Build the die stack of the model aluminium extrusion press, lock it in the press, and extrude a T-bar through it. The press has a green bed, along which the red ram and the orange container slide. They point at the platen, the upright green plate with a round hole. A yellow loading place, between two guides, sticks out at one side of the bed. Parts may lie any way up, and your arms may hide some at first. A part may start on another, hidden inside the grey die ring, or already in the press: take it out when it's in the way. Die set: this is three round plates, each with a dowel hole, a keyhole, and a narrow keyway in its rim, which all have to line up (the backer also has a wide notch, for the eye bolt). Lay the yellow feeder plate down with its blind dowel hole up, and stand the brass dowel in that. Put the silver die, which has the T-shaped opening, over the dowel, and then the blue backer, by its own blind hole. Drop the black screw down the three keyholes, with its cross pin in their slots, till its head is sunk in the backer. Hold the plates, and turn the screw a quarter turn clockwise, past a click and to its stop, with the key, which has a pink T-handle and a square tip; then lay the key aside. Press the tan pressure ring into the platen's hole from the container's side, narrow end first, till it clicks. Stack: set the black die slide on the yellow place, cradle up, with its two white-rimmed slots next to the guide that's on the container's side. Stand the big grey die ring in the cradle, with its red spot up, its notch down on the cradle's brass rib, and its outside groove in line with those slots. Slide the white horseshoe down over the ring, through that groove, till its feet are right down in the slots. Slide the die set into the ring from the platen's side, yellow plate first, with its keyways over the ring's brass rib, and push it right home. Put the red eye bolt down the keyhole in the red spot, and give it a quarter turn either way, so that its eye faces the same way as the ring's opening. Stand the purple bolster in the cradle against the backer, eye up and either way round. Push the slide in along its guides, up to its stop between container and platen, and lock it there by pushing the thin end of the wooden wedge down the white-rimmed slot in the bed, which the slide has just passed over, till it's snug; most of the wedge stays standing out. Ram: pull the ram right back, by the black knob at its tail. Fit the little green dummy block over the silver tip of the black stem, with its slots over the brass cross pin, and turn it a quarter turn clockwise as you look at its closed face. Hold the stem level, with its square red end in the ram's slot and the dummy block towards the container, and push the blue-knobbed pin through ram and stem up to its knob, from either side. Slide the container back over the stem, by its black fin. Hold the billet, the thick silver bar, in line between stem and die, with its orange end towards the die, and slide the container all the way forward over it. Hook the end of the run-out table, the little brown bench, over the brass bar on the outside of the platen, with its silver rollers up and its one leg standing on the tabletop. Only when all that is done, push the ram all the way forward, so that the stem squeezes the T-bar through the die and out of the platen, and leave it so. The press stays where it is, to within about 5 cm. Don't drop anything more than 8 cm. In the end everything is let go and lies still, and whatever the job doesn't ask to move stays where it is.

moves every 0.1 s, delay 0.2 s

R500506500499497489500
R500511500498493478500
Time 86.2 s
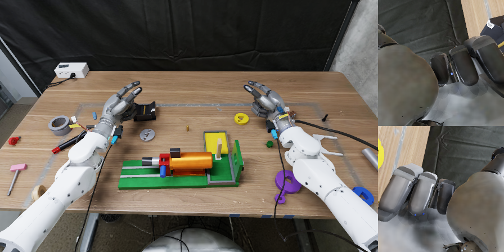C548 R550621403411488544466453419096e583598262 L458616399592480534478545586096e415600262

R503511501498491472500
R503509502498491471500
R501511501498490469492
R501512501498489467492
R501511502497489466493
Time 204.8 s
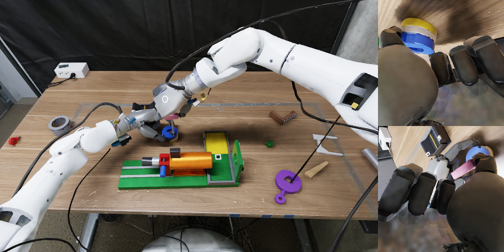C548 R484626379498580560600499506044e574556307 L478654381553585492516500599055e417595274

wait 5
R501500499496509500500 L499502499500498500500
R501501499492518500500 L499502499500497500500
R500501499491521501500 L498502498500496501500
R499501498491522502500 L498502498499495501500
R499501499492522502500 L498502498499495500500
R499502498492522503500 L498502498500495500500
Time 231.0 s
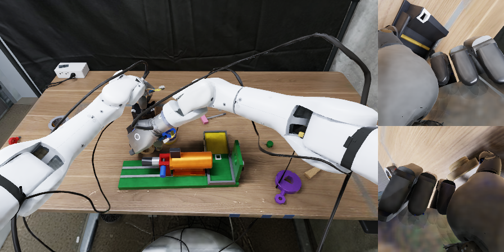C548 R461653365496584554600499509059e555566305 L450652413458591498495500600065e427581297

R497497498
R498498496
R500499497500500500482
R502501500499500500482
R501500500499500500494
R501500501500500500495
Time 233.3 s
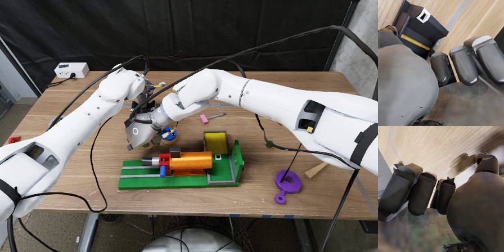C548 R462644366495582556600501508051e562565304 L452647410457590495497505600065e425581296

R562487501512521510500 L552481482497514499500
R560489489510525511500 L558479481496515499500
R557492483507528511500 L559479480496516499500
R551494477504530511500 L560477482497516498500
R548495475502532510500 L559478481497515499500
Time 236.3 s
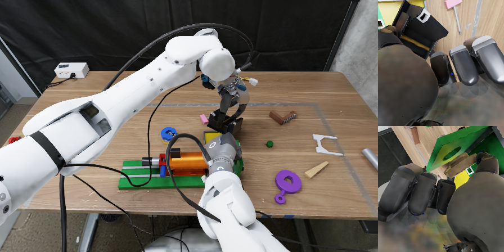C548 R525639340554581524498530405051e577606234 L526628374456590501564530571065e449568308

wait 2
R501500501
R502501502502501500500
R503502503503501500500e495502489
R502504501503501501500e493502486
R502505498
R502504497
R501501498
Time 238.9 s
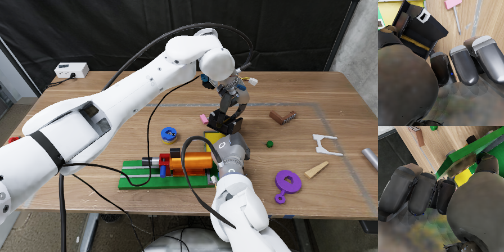C548 R531639341553580528497535406051e577606226 L526628374456590501564530571065e449567308

R500500500500500500500
hold
hold
hold
R501500500500500500520
R501500500500500500520
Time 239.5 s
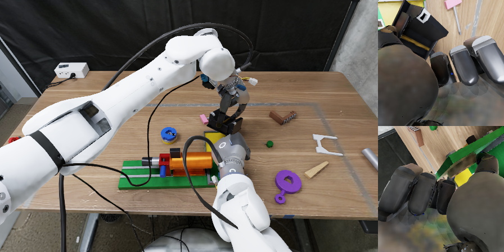C548 R531639341552581528497534406051e577606226 L526628374456590501564530571065e449567308

R500500500500500500511
hold
hold
hold
hold
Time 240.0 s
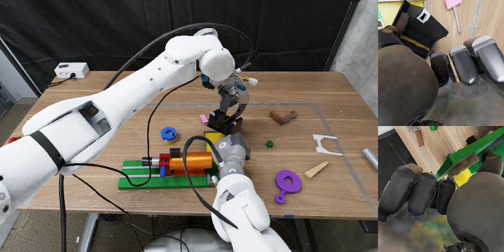C548 R531639341552581528497534406065e577606226 L526628374456590501564530571065e449567308

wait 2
R497491498
R493481496
R490469499500500501500
R488462503500500503500
R500457513499500506493e490503509
R513457520498500509493e494502512
R538464525497502512490
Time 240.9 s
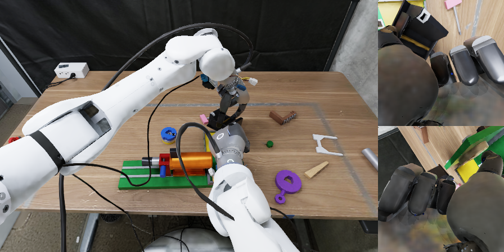C548 R528627340551582526497532405065e576606229 L526628374456590501564530571065e449567308

R552472526497503514493
R568482525497504512493
R571490523497503511495
R575501519497504510493e532485492 L497507499503511497500
R576508517496504509500 L495514498506522493500
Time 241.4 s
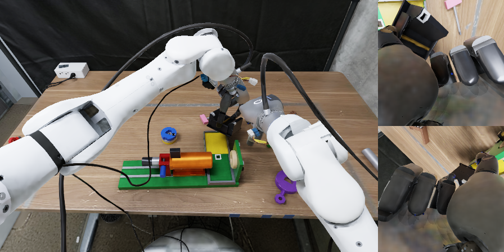C548 R545616350528594519490522403049e584603233 L526628374456590501564530571065e448567308

R574515513495503509494 L489521498507528492500
R573517512495503509500 L486523498507530492500e475489505
R571522509495503509495 L485521498507530493500
R569524509495503509500 L484519501507529494500
R565528507496503508494 L488517500507528493500
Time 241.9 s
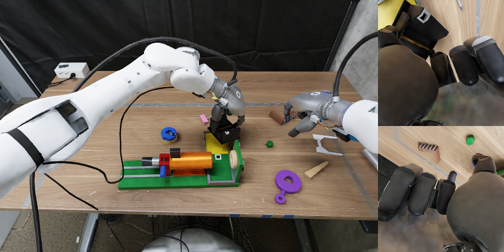C548 R577621357508599512485513402037e597596231 L525635373477593527592512538065e439566309

R563529507496503507495 L491515500506525493500
R539518502497502504500 L491511499503516496500
R535518502498501504500 L494505500501506500500
R537523503498500506500
R546532500497502505495 L503498500
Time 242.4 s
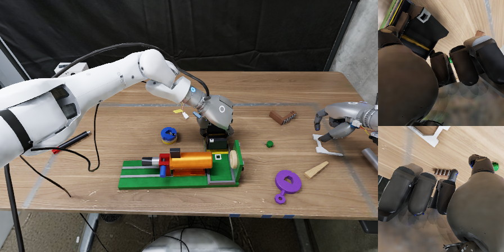C548 R602633359495600506481505402028e604591234 L520643373500592540600500502065e437559312

R541530500498501504495e513485518 L502499500
R532530498498500503500e511487518 L502500500
R530530497498501502500
R517518498
R506506499
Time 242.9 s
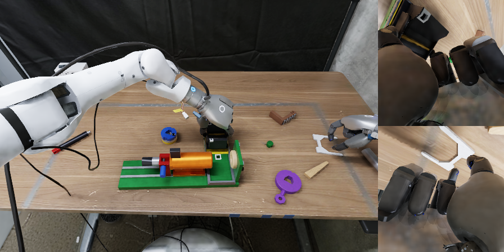C548 R619647359487599504481501402023e609586241 L521642373500591540600500501065e438559312

hold
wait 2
L500501499502500500500
L501503498504500499500
L500503497
L498503498
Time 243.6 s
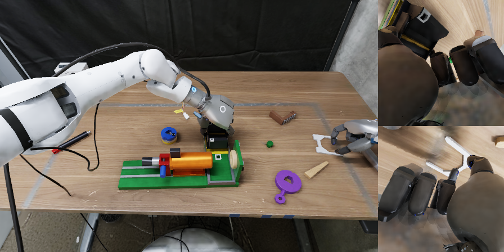C548 R622650359486599503480500402023e609585243 L521642373500591542600500501065e437559312

hold
hold
L500503500
L500506500
L499506499
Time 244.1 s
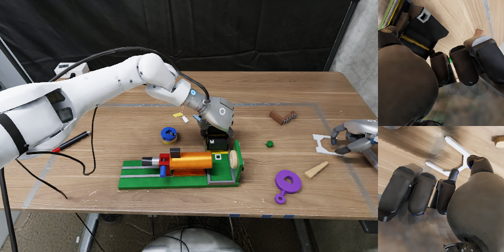C548 R622650359486599503480500402023e609585243 L521643372501590544600499501065e435561311

L500505499
L501504499
L500504499
L501505499
L500506499
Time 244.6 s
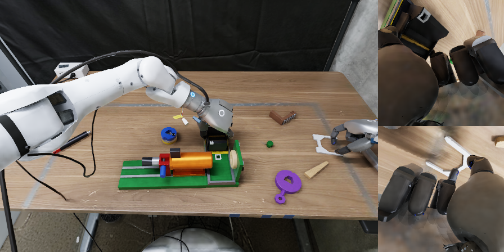C548 R622650359486599503480500402023e609585243 L521645372501590544600499501065e435561311

L500507499
L500506499
L500505499
L500504499
L500504499
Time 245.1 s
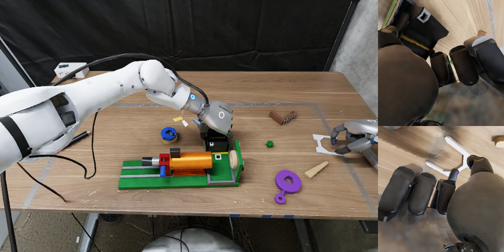C548 R622650359486599503480500402023e609585243 L521647372501590544600498501065e436562311

L500500500
hold
hold
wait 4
L500500500500500500521
L500500500500500499521
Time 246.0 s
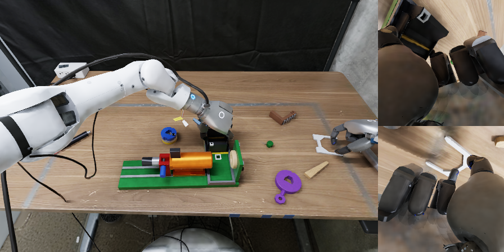C548 R622650359486599503480500402023e609585243 L521647372501590544600499501065e436562311

L500501500500500499511
L499502499
L498502499
L498501500
hold
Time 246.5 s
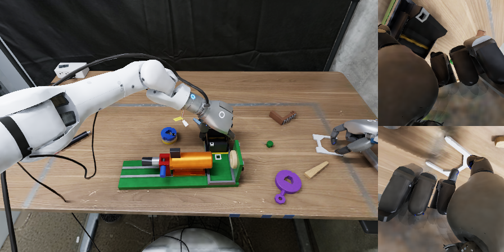C548 R622650359486599503480500402023e609585243 L521647372502590544600498501081e436562311

L500491497
L499481495
L492477496501497501500
L482478499502495502500
L467487502504490504500
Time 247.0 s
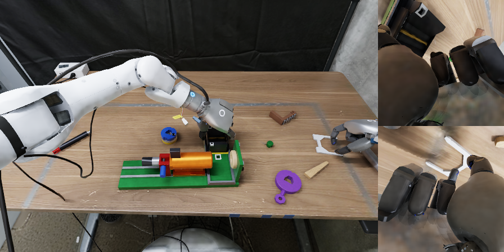C548 R622650359486599503480500402023e609585243 L521642371501590544600498502081e432562310

L457495506505487506500
L448500507506484507500
L445500508506483507500
L442501507506482507500
L440502507507481507500
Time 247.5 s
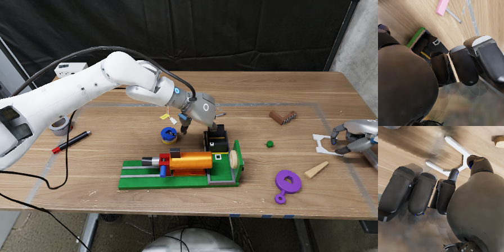C548 R622650359486599503480500402023e609585243 L501637375482585549597507524081e415565303

L439503507507481507500
L439504506506481508500
L440504507506481508505
L441504507506481507505
L440505507506481508500
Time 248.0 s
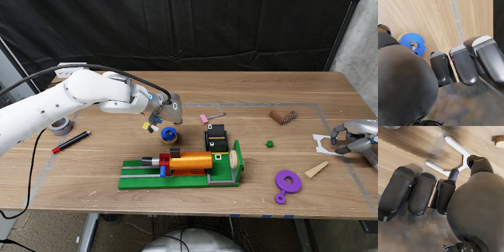C548 R622650359486599503480500402023e609585243 L471638380453574548581515556083e400568291

L440506507506481508500
L442506507506482508500
L441507508506481508500
L441507508507481507500
L440509508507481507500
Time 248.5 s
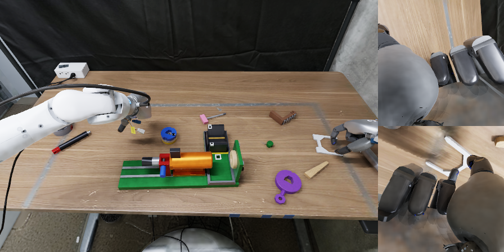C548 R622650359486599503480500402023e609585243 L440639386429560536555516582085e394570283

L440510507506481508500
L443510508505481508500
L448510508505482507505
L451511508505483506505
L455511507505485506500
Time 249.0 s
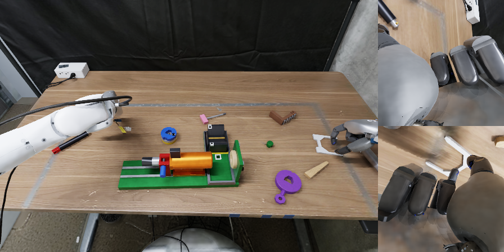C548 R622650359486599503480500402023e609585243 L410642392412545516522509597087e395574281

L459510506505486505500
L463509506504487505500
L466508507504488505500
L482505505502493502500
L496502502
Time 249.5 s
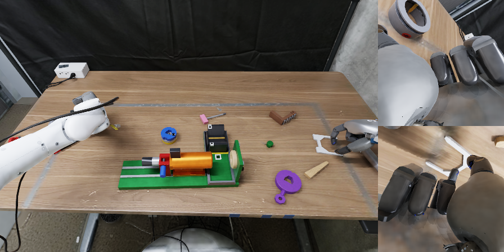C548 R622650359486599503480500402023e609585243 L387646395406535496496501600090e402578285

L502499502
L502500501
L502500501
L502500501
hold
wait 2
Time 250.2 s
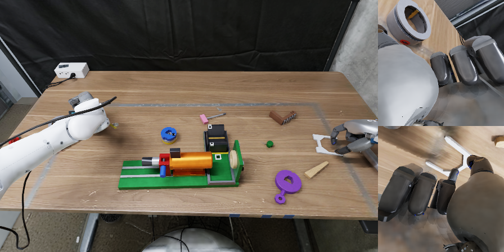C548 R622650359486599503480500402023e609585243 L384647396406534493492500600090e404579286

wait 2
L490503500500501500500
L481507499500503501500
L474508495
L476508494500501501500
L482507496500502501500
L484505496
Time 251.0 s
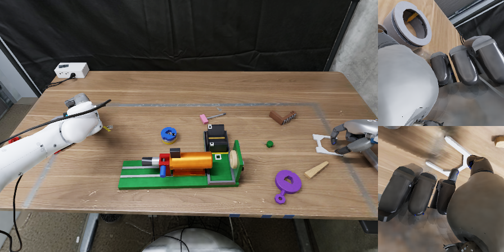C548 R622650359486599503480500402023e609585243 L379649397406534496496500600090e402578285

L487504496
L489504497
L490503497
L490503497
L490503497
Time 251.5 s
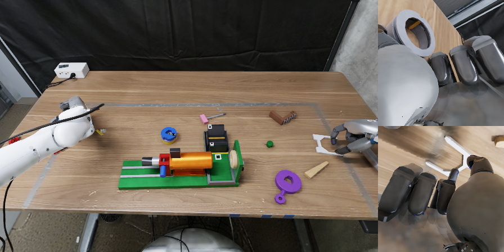C548 R622650359486599503480500402023e609585243 L374651396406534498497499600090e401578284

L490503497
L493502498500500500474
L496501498500500500474
L497501498500500500492
L498501498500500501495
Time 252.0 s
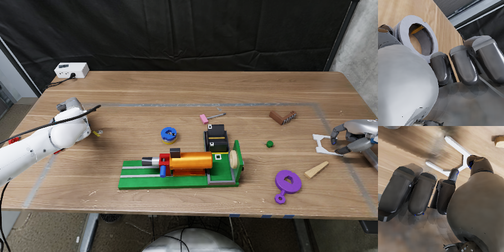C548 R622650359486599503480500402023e609585243 L371652396406534498498499600074e400578283

L498501498500500501495
L498500498500500500495
L499500499500500500505
hold
hold
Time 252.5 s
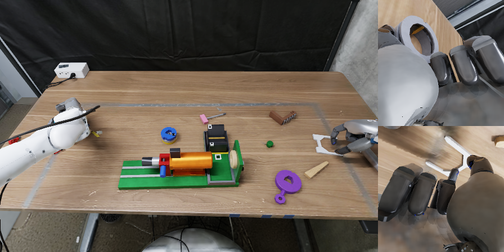C548 R622650359486599503480500402023e609585243 L370652395406534498498499600072e400578283

hold
R500506501
R500510501
R500512501
R499510501
R498506501
R498506501
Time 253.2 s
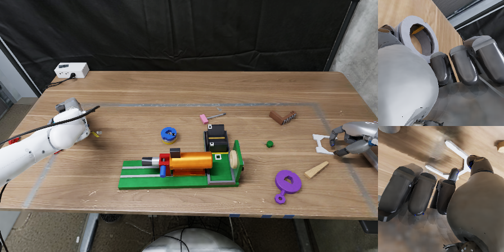C548 R623653359486599503480500402023e609585244 L370652395406534498498499600072e400578283

R498508501
R497510500
R497508500
R497505500
R498503500
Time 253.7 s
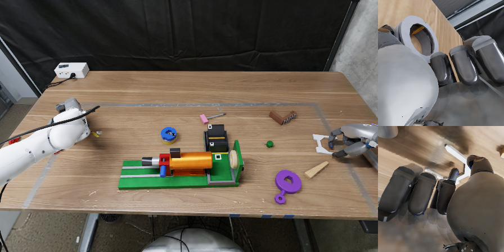C548 R623656359487599503480500402023e609585245 L370652395406534498498499600072e400578283

R497502500
R497502500
R497502500
R498502500
R499502500
hold
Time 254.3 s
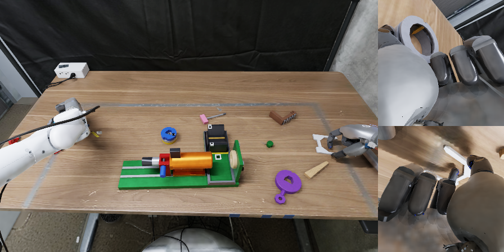C548 R622656359486599503480500402023e608585246 L370652395406534498498499600072e400578283

R499502500
R499502500
R500502500
R500502500
R500502500
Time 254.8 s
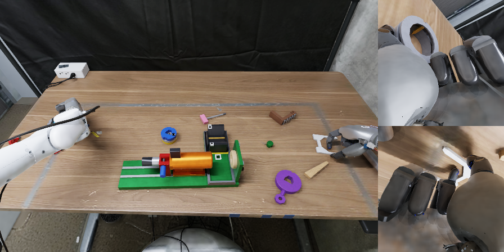C548 R622657359486599503480500402023e608585246 L370652395406534498498499600072e400578283

R500502500
R500502500
R500500500
hold
hold
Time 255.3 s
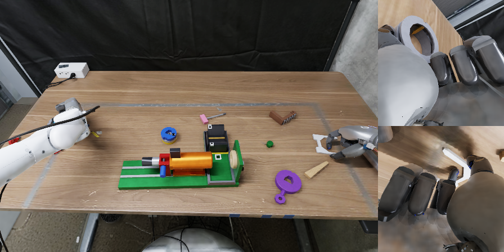C548 R622658359486599503480500402023e608585246 L370652395406534498498499600072e400578283

hold
R500501500500500500493
R500502500500500500493
R500502500500500500491
R500502500500500500495
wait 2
R500501500500500500492
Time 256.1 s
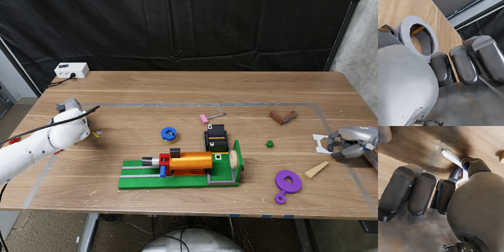C548 R622658359486599503480500402008e608586247 L370652395406534498498499600072e400578283

R500502500500500500492
hold
hold
hold
hold
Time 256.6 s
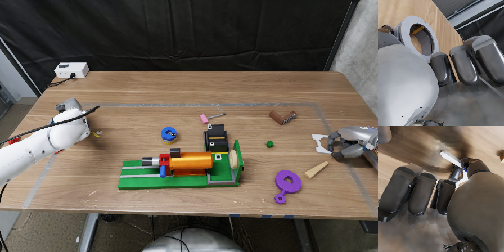C548 R622658360486599503480501402005e608586247 L370652395406534498498499600072e400578283

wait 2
R500498500 L500495500
R500495500 L500490500
R500488500 L499481501
R502482501 L497475501
R503481502 L497481502
R504484502 L498490502
R504486502 L499497500
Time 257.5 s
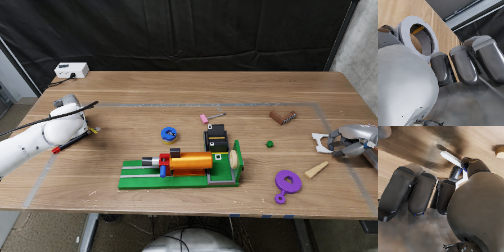C548 R621656359485599502480499402005e608586245 L371646395406534498498500600072e397576282

R504486502 L499498500
R504486502 L498498500
R505486502 L498498500
R505489502
R504492503
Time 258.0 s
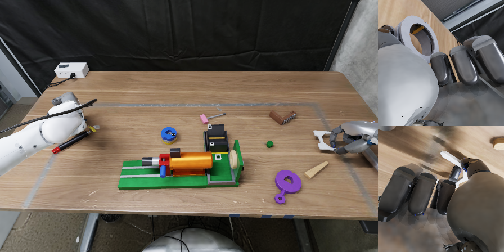C548 R621651359485599502480499402005e609585244 L370645395406534498498499600072e396575281

R504494502
R503494502
R503494502
R504494503
R503495502
R502497501
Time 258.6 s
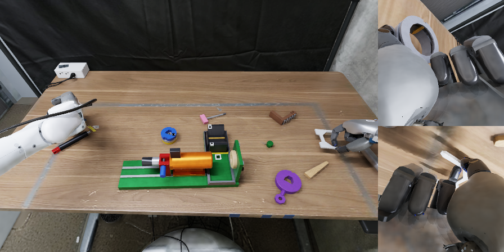C548 R621650359486599503480500402005e609585243 L370645395406534498498499600072e396575281

R501498501
hold
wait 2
R480500504502502501498 L517493497500500495500
R461500509503505503498 L534485495500500490500
R442504509503505504498 L548481495501501486500
